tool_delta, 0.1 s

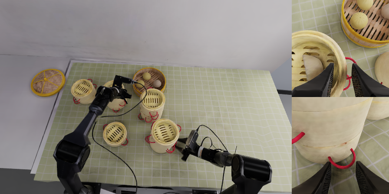R 185 905 181, -75 51 42, 49 0 87, 36. L -123 774 434, 17 85 50, 94 0 -33, 27. Camera 926, 1 89 46, 100 -1 0

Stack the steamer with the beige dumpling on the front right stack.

R500500500500500500464 L494498514500499499473
